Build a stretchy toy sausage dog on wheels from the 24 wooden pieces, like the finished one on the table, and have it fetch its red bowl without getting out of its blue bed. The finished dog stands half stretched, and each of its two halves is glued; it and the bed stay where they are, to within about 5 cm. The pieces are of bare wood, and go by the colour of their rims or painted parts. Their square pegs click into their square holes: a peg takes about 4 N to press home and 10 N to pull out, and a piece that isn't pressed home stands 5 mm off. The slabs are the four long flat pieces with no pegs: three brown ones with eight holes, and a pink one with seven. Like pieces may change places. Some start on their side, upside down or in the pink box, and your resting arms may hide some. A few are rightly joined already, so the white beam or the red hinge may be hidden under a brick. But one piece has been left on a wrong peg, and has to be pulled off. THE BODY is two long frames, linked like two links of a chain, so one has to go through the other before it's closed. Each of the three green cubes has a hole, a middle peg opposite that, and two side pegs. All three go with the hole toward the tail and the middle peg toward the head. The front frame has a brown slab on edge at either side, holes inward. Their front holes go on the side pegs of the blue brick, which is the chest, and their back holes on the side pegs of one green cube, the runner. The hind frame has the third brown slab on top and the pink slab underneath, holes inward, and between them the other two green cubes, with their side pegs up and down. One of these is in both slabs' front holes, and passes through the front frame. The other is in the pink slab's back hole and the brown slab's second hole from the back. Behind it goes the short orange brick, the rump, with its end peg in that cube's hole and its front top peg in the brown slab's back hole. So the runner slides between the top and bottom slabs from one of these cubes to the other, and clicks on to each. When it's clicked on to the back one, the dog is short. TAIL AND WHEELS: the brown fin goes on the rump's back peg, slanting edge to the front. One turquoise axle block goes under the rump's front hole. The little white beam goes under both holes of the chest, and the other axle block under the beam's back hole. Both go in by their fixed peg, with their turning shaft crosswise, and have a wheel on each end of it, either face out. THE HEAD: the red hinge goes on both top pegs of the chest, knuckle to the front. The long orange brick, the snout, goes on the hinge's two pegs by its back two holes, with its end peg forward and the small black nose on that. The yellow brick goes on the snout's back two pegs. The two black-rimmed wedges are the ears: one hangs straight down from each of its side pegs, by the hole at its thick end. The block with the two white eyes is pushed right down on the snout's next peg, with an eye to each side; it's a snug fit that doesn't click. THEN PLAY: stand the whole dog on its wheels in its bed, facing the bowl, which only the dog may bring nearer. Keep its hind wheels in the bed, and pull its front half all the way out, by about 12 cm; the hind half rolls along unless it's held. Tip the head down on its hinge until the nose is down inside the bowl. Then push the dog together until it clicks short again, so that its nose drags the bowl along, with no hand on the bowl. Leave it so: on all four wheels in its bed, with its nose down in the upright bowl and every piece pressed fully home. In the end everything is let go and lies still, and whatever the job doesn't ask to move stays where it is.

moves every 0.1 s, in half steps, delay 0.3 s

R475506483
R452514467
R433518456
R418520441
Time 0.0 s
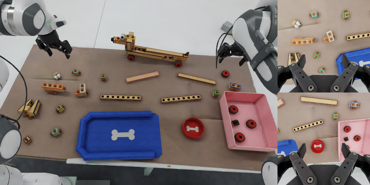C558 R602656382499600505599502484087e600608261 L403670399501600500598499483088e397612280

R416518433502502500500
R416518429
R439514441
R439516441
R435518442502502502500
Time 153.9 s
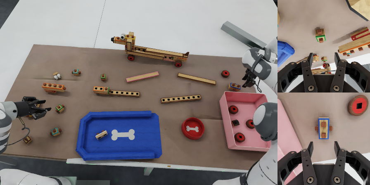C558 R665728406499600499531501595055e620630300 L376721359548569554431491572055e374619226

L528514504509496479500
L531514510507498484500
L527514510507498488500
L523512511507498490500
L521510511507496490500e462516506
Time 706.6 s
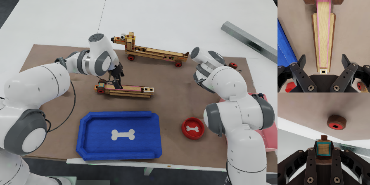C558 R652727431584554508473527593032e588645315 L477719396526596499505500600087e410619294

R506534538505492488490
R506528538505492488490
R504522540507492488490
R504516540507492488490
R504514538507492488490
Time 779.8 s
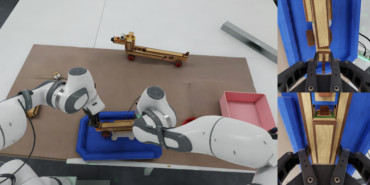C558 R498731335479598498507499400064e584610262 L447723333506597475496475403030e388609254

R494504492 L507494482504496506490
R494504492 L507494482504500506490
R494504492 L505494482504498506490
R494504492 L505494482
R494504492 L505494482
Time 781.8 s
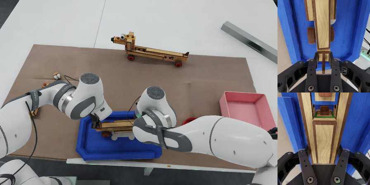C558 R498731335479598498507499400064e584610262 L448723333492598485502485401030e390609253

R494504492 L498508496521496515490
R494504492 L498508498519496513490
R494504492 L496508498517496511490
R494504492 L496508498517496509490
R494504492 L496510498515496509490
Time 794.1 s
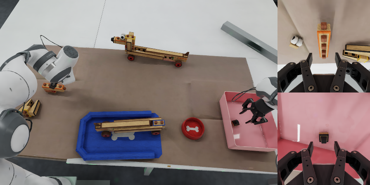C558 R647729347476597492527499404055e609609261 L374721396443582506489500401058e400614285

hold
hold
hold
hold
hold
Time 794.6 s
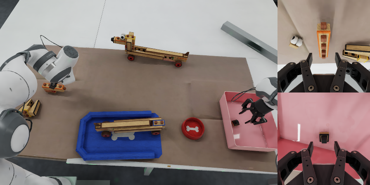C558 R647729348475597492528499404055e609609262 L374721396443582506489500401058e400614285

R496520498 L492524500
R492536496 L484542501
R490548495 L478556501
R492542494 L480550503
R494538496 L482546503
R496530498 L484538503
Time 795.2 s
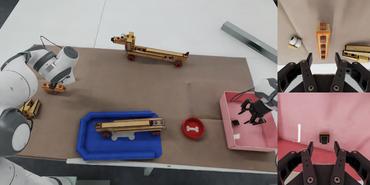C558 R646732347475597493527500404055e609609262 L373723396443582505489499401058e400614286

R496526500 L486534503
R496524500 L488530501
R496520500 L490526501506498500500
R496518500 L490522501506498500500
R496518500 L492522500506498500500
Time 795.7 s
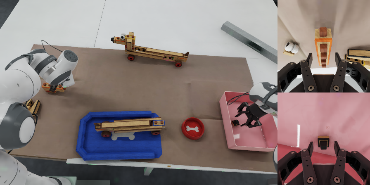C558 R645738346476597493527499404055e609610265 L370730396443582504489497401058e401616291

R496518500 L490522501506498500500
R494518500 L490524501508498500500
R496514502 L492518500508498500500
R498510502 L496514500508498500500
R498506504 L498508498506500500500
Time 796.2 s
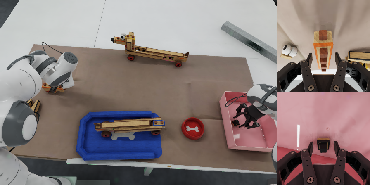C558 R644741346476597493527499404055e609610266 L369734397443582504489496401058e401617293

R498504504 L498506498506500500500
R498502504500498502492 L498506498506500500491
R500502502500498502492 L500506498506498500491
R500502502500498500492 L500504498506498498491
hold
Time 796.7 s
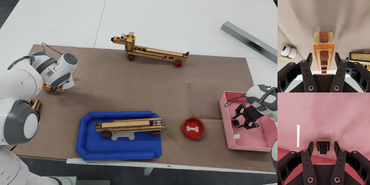C558 R644742346476597493527499404055e609610267 L368735397443582504488497401058e401617294

hold
L502496498
L502496498
L502496498
L502496496
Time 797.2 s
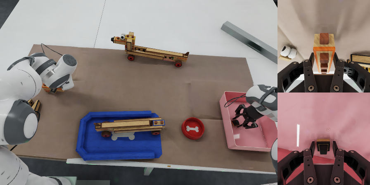C558 R644743346475597493527500404047e609610267 L368737397443582506489499401049e401617294

L502496496
R500500502500500500460 L502496496500500500460
R502500502500500500460 L502496498500500500460
R502500502500500500460 L500496498500500500460
R502500500500500500468 L500498498500500500467
R502500500500500500469 L498498498500500500468
R502500500500500500469 L498498500500500502468
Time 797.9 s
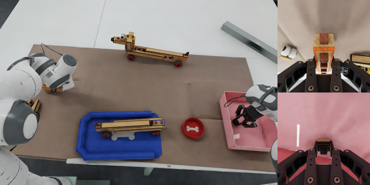C558 R644743346475597493528500404031e609610267 L368736397443582506489500401033e401617293

L500498502500500502468
hold
hold
hold
hold
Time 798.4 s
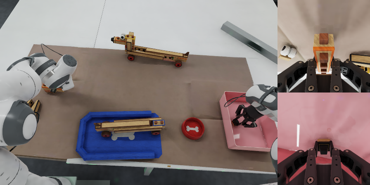C558 R644743346475597493528500404031e609610268 L368736396443582506489500401032e401617293

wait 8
R498470500 L500468502
R500442500 L500438502
R484400503500502502490 L526406500499500486490
R470366502498504504490 L554386497498500472490
R460358498498506504490 L582408489498500462490
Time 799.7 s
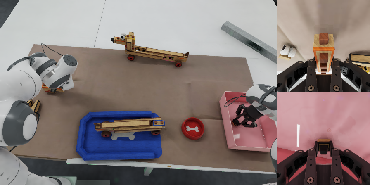C558 R644742347476597493528500404031e609610268 L368736396443582506489500401032e401617293

R456364497498506502490 L597434484498500460490
R455380493498506500490 L605464484496502462490
R467418488496506498490 L583488487494502470490
R463430490496506496490 L584502491494504472490
R455434493494506496490 L590506493496502472490
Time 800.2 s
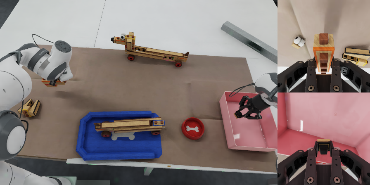C558 R639722351470595494527503404031e608609259 L377718396454588506493503400032e399613283

R446428497494506498490 L602506492496502468490
R454438497494504498490 L584502495497504474490
R444448501496506498490 L586498495498504472490
R434458504496506500490 L590498495498504470490
R418462509496508500490 L602498494498504466490
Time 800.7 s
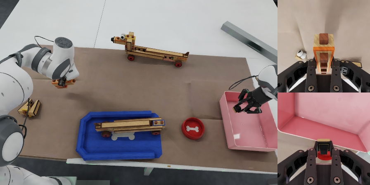C558 R631710354468595494525503403031e607608254 L393718394467594505495503400032e399612280

R430468504498508502490 L584496497498504472490
R422470508498508504490 L586496497500504472490
R418474511498510506490 L592496499500502470490
R409476515498510506490 L604496498500502468490
R426480508498508504490 L584496501502504474490
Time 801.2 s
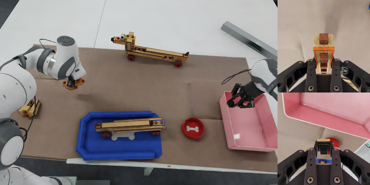C558 R622705357469595493524501403031e606608253 L406718393479598504497503400032e400612279

R425482512498508504490 L586496501502504472490
R423482516500510504490 L592496501502504470490
R413482523500510504490 L602498500502502466490
R429486518500510502490 L582498501502504472490
R427488520498510502490 L584498501502502472490
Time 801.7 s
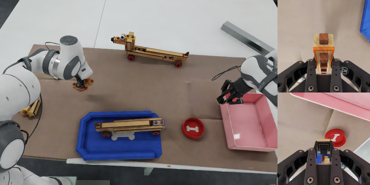C558 R607703361465594493522501403031e605608254 L422718391493600503499503400032e401612279

R425488524498510504490 L590498501502502470490
R416488531498510504490 L602500502504502468490
R433492526498510502490 L582502503504502474490
R430494530498510502490 L584504503504502474490
R426494530496510504490 L588506503502502470490
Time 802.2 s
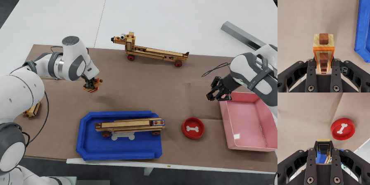C558 R593701365463593495520502402031e603608254 L437717390507600503501503400032e402612279

R416494535496510504490 L598508502502500468490
R434494528496508502490 L578510505502502474490
R430494530498508502490 L581512507504500474490
R426492532498510502490 L587512507504500472490
R416490535498510504490 L599510506504500468490
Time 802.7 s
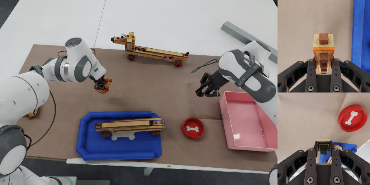C558 R579700370460592495518503402031e602608258 L453716388521598503502503400032e404612278

R432492528498510502490 L579512507504500474490
R430492530496510502490 L579512507504500474490
R426492532496510502490 L583510509504498474490
R416490535496510504490 L595508509504498470490
R432492530498508502490 L577510510505498476490
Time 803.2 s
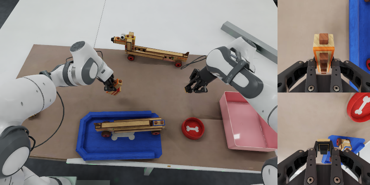C558 R566699375458591496516503401031e599609262 L468716386535594503504502400032e406612280

R432494530498508502490 L579510511505498476490
R434492530498510502490 L583508515504498474490
R428490530498510504490 L595506515506498470490
R441490525498508502490 L577506520507498476490
R463494516498508500490 L579508521505498476490
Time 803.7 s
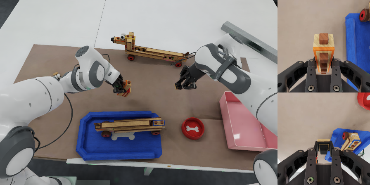C558 R553699380456590496515503401031e596610267 L483716384547588503506501400032e409613281

R481494511498508500490 L585506521504496474490
R492494506498508500490 L597504522504496470490
R494492502498506500490 L577508524507496476490
R496492502498506500490 L581510523507496476490
R496492502498506500490 L586510525506494474490
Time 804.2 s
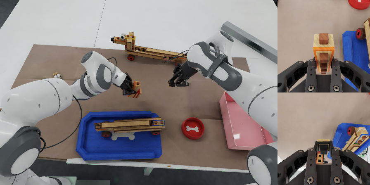C558 R546698383455589496513503401031e594611271 L496716382558581504506500400032e411614283

R496494500498506500490 L596508525506494472490
R496496500 L576510526505494478490
L572524526505494478490
L566530528505492476490
L564536528506492474490
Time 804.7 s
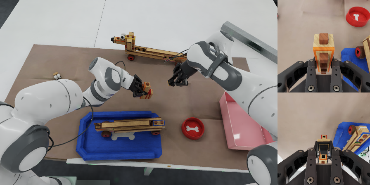C558 R545698384455589497511502401031e594611271 L513715381570571505507499400032e416617287

L558538527505492478490
L540530530505494484490
L522530533505494490490
L510528533506494492490
L504530532506492494490
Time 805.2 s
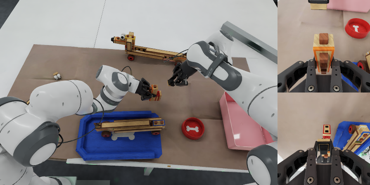C558 R545697384455589497510502401031e594611271 L525719379579561505508498400032e421620291

L502532530506492494490
L502532530506494496490
L502532530506494496490
L502530530504494496490
L502526530504492496490
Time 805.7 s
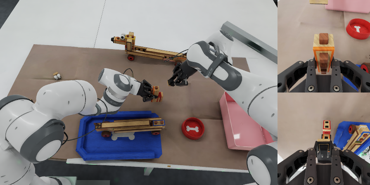C558 R545697384455589497510502401031e594611271 L527723380580559505508498400032e423622294

L500522530506492496490
L500516530506494496490
L500512528506494496490
L500510528506494496490
L500510528506494496490
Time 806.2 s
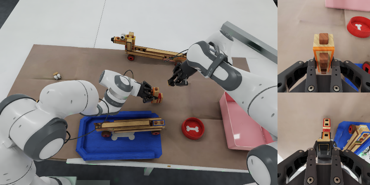C558 R545697384455589497510502401031e594611271 L527726380580559505508497400032e424623295

L500512528504494496490
L499512524504494496490
L501510518
L501506510
hold
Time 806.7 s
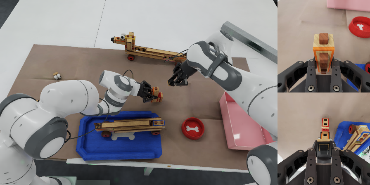C558 R545697384455589497510502401031e594611271 L527727382581558507510499400032e424624296

L502496498
L500494496
L498496496
L498496496
L498496496
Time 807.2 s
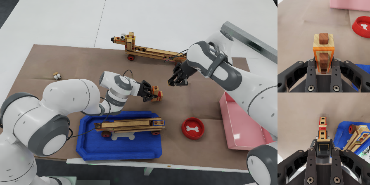C558 R545697384455589497510502401031e594611271 L527728384581557509511500401032e424625298

L498496496
L498496496
L498496496
L498496496
L498496496
L496498496
L496498496
L496500496
L496502496
L496502496
L496502496
L498502496
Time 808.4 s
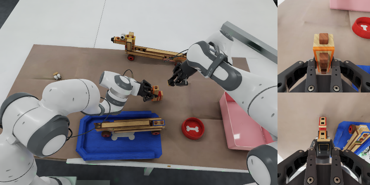C558 R545697384455589497510502401031e594611271 L527727384582557509511500401032e424625298

hold
hold
hold
hold
R472504496508500504490 L502508502
R444508493517502509490 L502516504
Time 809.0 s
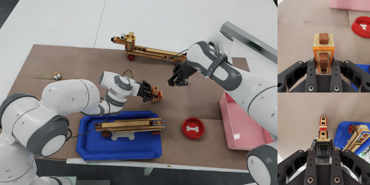C558 R545697384455589497510502401031e594611271 L527728383581557509511500401032e424625297

R429510488521502511490 L502520504
R431516482521502511490 L502522506
R445518479519502509490 L504524506
R459516482516502507490 L506524508
R469514486514500507490 L507524510
R477510487512500505490 L509522510
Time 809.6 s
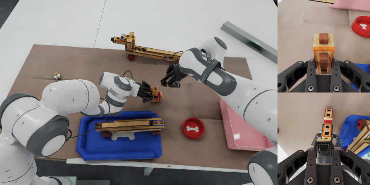C558 R534699385450587506509512401031e593610268 L527728383581557509512499401032e424625297

R487512491508500504490 L509520510
R494514492 L509518512
R498516494 L509516512
R498516494 L509516512
R498518496 L509514512
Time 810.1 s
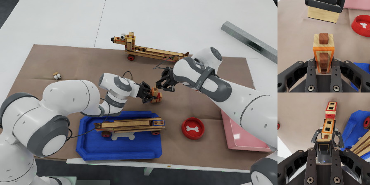C558 R529702383448584513507520402031e593610266 L526730383581557509512499401032e424625298

R496516498 L509508512
R494512498 L509504512
R494508500 L507500510
R494504502 L502500504
R494504502
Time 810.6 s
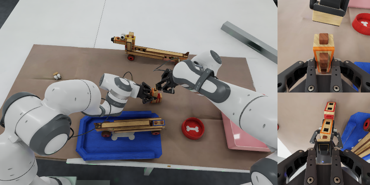C558 R529705382447584513507520402031e593610266 L527732383581557509511499401032e425626299

R494504502
R494504502
R496504502
R498504502
R500504504
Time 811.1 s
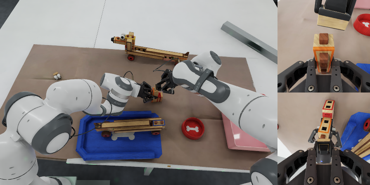C558 R529705382447584514507520402031e593610266 L528732384582557509511500401032e425627300

R500502504
R500502504
R500502504
R500502504
hold
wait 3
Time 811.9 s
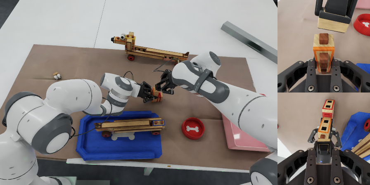C558 R528706382447584514507521402031e592610266 L528732384582557509511500401032e425627300

hold
hold
hold
hold
hold
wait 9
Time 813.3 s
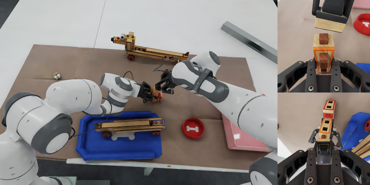C558 R528706383447584514507521402031e592610266 L527732384581557509511500401032e425627299

hold
R500504498
R502510500
R502514500
R502516500
R500516500
R500516500
R500512500
R502512500
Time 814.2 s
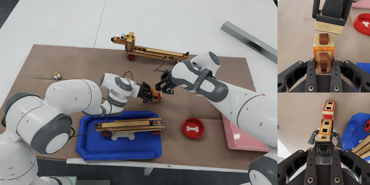C558 R528707383447584513508520402031e592610267 L527732384581557509511500401032e425626299

R502510502
R502510502
R502508502
R502506502
R502506502
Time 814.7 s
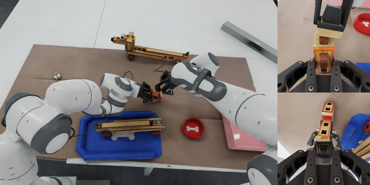C558 R528709382447584513508520402031e592610268 L527732384581557509511500401032e425626299

R502504502
R502504500
R502504498
R502504496
R502502496
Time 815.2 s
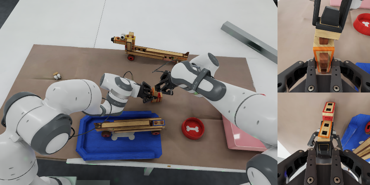C558 R528709383447584513508520402031e591610268 L527732384581557509511500401032e425626299

R502500496
R502500496
R502500496
R502500496
R502500496
R502500496
R502500496
R502500496
R502500496
R502500496
R502500496
R502500496
R502500496
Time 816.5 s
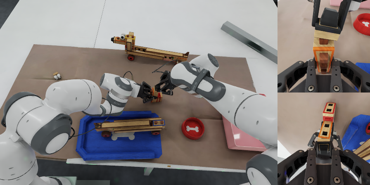C558 R528710383447584514507521402031e591610268 L527732384581557509511500401032e425626299

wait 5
R500502504
R498502506
R499502510
R499502512
R497502514
R495502518
R491502519
R487502517
R485502517
R481502515
R477502517
R473504518
R473504518
R475504517
R475504517
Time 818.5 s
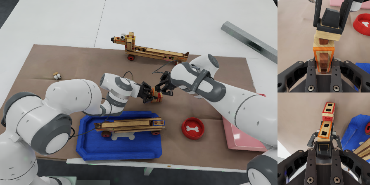C558 R528710382447584514507521402031e591610268 L527732384581557509511499401032e425626299

R475504517
R477504519
R483506519
R489506515
R491506511 L504500500
R492504506 L506500498
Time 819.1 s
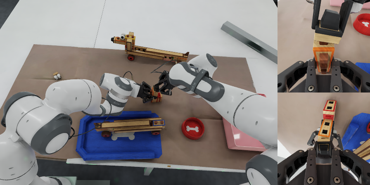C558 R526709383447584514508522403031e591611268 L527732384581557509511499401032e425626299

R494504506 L506500498
R494504506 L506500498
R494504508496496494490 L506500498
R497504510494492492490 L506500498
R497504510491496488490 L506500498
R500504508491504486490 L508502496
R502504508491510484490 L508502496
R504504508491514484490 L510502495
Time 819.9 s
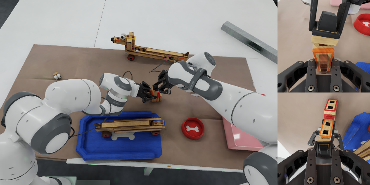C558 R525710384447584513509521403031e590611270 L526732385581557509512499401032e425626299

R504504506491506482490 L510502495
R502504506493496482490 L510502495
R504504506493494486490 L510502493
R504504506495496490490 L510502493
R504504506498498494490 L510502493
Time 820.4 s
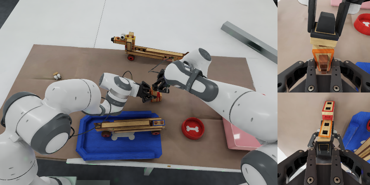C558 R525710385454588510507515401031e589612271 L526731385581557509512499401032e425626299

R504504506 L510502493
R506504506 L510502493
R506504506 L510502493
R506504506 L510502493
R506504506 L510502493
R508504504495500490490 L510502493
R508504504491500484490 L510502493
R510506503489500479490 L510502493
R510506503489500477490 L510502493
R512506503489500477490 L510502493
